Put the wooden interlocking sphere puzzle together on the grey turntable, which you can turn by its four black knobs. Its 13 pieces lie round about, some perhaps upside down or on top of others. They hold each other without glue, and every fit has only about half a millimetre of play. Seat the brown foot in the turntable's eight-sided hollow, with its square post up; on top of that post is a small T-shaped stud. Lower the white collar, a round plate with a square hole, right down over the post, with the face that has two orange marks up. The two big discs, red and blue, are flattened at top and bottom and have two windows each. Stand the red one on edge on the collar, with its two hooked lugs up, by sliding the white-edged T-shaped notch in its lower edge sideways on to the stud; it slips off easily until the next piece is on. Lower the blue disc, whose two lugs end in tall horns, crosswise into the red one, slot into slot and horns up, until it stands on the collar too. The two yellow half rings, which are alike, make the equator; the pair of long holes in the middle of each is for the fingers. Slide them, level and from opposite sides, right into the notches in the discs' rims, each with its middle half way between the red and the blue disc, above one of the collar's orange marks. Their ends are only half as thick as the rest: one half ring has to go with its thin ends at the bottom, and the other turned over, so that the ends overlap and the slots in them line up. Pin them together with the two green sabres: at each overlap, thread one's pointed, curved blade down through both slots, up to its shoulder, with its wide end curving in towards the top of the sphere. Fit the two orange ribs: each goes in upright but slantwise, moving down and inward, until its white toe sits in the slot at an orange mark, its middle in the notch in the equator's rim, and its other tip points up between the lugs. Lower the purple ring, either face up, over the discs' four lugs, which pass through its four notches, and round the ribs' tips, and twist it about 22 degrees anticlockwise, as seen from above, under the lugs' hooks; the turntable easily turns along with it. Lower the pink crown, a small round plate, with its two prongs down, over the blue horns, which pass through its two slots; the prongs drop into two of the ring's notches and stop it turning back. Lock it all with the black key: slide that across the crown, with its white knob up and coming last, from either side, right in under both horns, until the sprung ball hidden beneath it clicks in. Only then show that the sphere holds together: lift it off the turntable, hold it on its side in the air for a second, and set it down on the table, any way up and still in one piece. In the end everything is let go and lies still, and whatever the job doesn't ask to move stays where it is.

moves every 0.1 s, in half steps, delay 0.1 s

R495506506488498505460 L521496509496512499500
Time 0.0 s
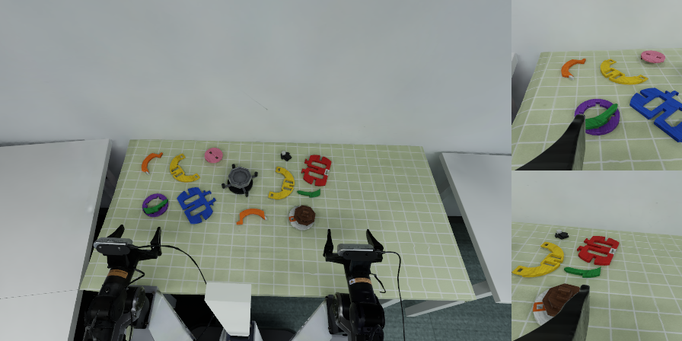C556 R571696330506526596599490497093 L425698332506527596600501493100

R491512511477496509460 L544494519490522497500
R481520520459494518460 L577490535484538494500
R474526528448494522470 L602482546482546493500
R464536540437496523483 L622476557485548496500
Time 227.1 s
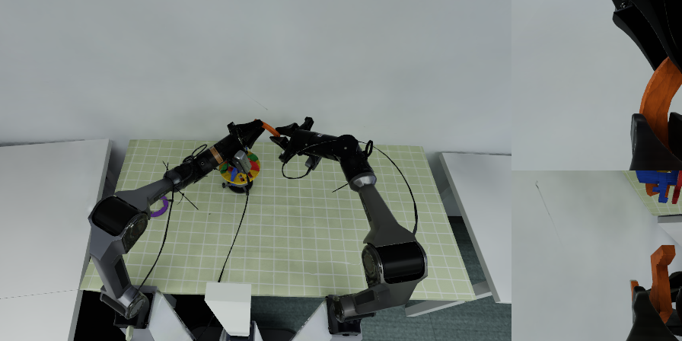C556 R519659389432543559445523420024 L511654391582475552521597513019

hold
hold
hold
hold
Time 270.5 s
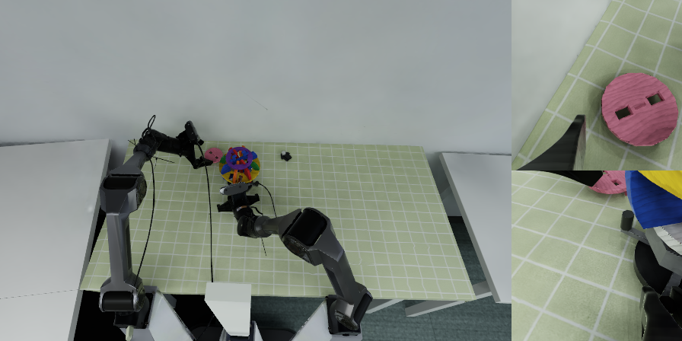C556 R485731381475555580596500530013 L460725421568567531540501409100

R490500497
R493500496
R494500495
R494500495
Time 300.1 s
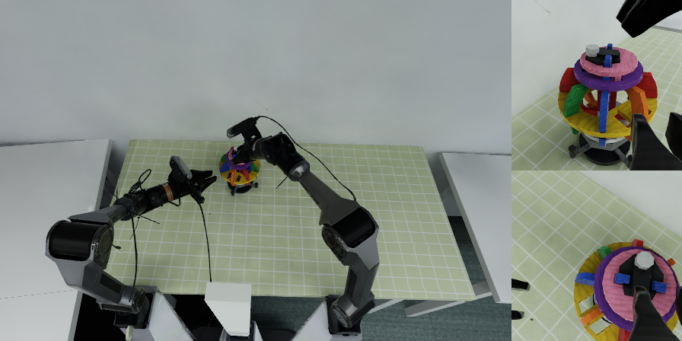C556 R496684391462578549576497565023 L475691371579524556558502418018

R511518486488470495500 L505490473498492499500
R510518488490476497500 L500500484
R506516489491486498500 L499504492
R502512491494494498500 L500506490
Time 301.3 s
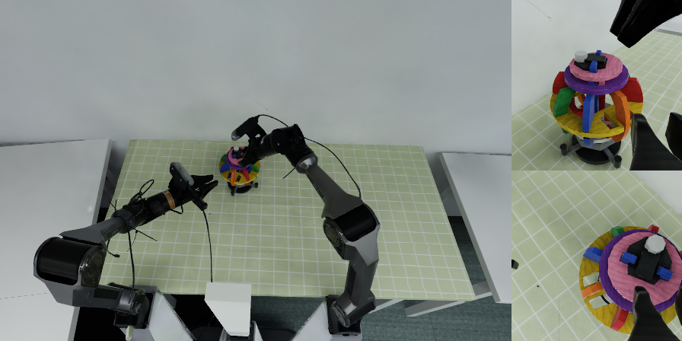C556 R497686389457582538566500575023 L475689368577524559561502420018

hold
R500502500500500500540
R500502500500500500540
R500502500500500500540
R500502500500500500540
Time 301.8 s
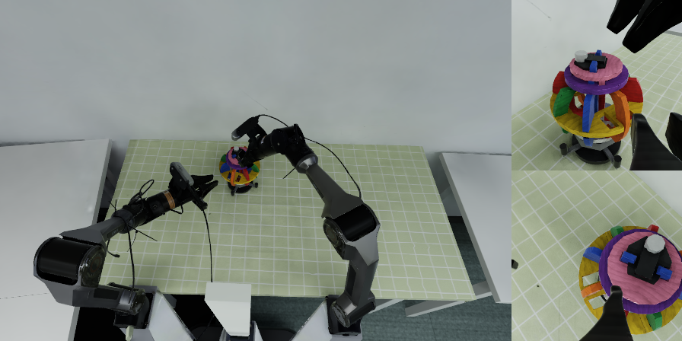C556 R497686389457582538566500575070 L475689368577524559561502420018

R500500500500500500530
R500500500500500500513
hold
hold
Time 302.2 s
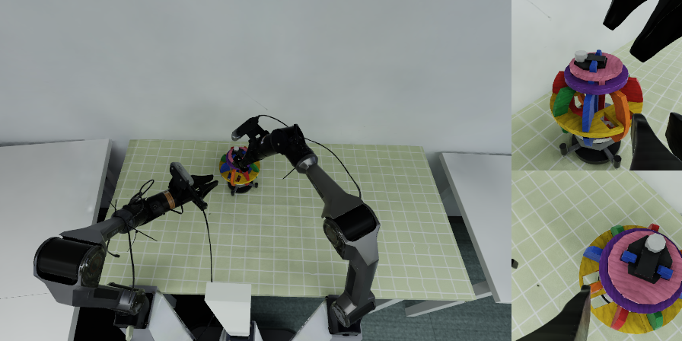C556 R497686389457582538566500575099 L475689368577524559561502420018

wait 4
R491516508
R480532515
R472542521
R471542523
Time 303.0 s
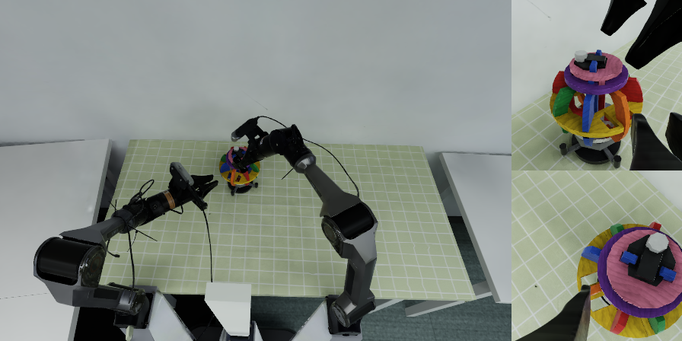C556 R496691391458583537566501575099 L475689368577524559561502420018

R469532521
R471524520
R475516518
R476514516
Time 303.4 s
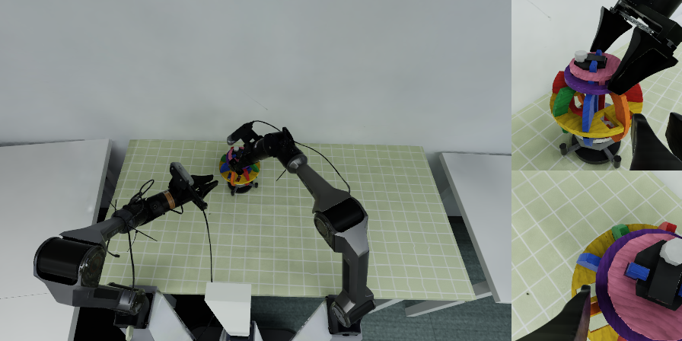C556 R493698394458583536566501575099 L475689368577524559561502420018

R481504513
R485496508
R488490505
R489488504
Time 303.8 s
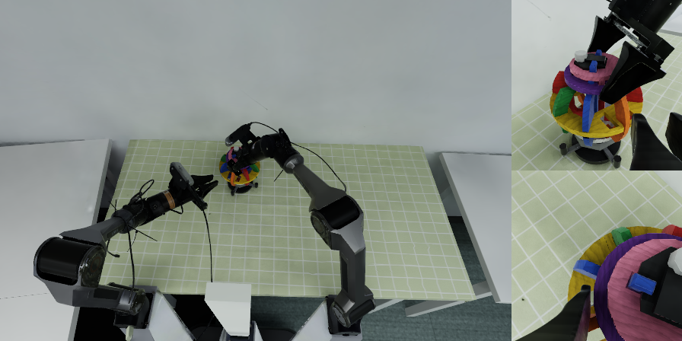C556 R492700395458583536566501575099 L475689368577524559561502420018

R489488504
R490488502
R492490501
R494494501
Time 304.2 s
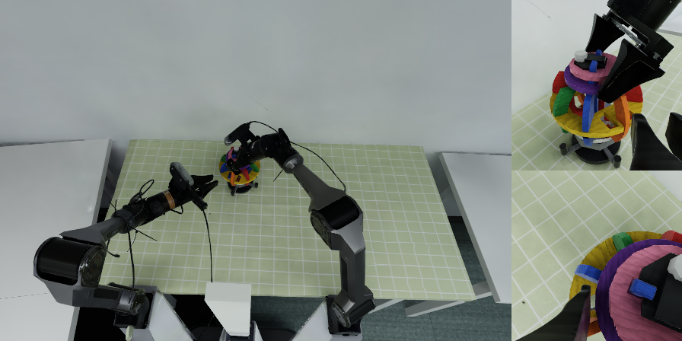C556 R491699395457582537566500575099 L475689368577524559561502420018

R497496500
hold
hold
R500500500500502500460
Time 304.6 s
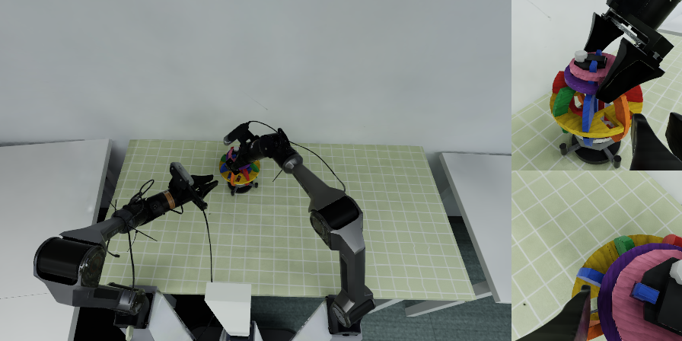C556 R491699395457582538566500575099 L475689368577524559561502420018

R500500500500502500460
R500500500500500500460
R502500501500500500460
R502500501500500500460
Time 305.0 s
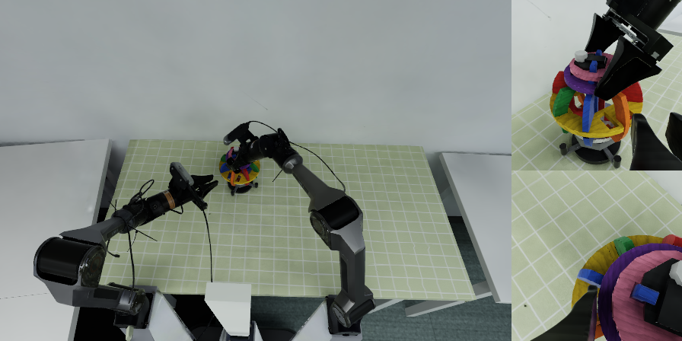C556 R491699395457582538566500575090 L475689368577524559561502420018

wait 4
R503488500
R503478500
R501460498
R502444501
R520426498524494499490
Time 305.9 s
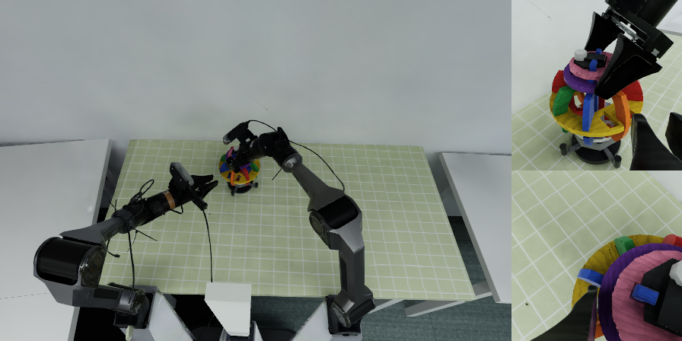C556 R490697395457583536566501575090 L475689368577524559561502420018

R538414495549486497490
R556412495573480490490
R567408498590478486490
R577414501595480480490
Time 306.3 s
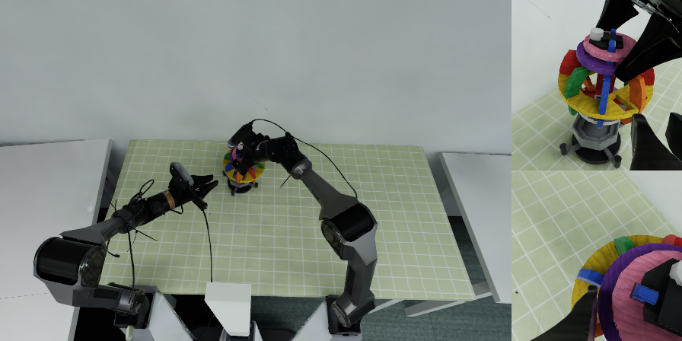C556 R497690392456574552557479579090 L475689368577524559561502420018

R584422502597484474490
R585430501598488467490
R585434498596492463490
R582434495594494456490
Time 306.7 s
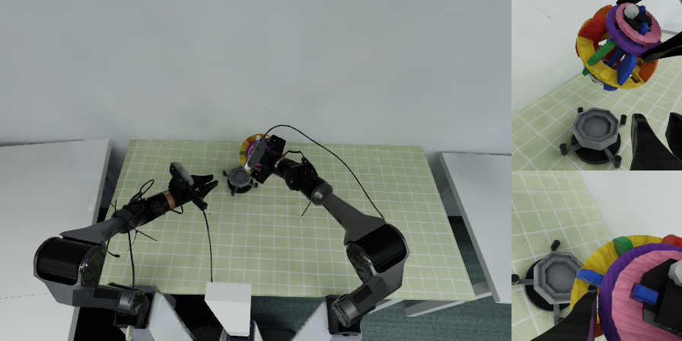C556 R512686390461548578539431561090 L475689368577524559561502420018

R582434495592500452490
R579434495588506453490
R573434496581508455490
R558434496572508461490
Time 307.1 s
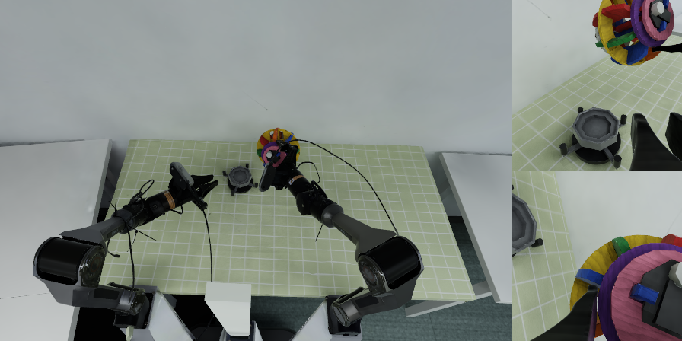C556 R523685389469526591519407533090 L475689368577524559561502420018

R546434494563508464490
R532436496551506472490
R524444496541506479490
R513454497529504487490
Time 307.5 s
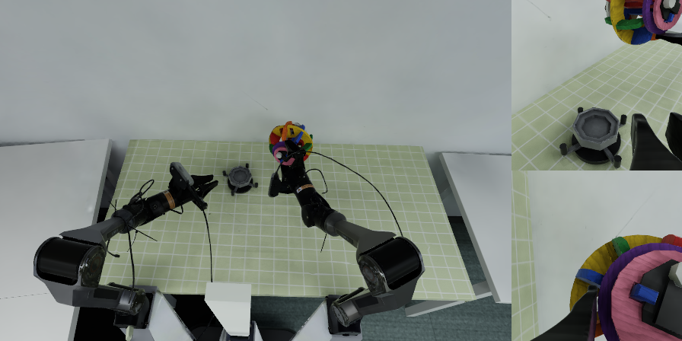C556 R529680389474509596503401510090 L475689368577524559561502420018

R506462499521502494490
R504468501515500497490
R503470500513500500490
R503472500513500500490
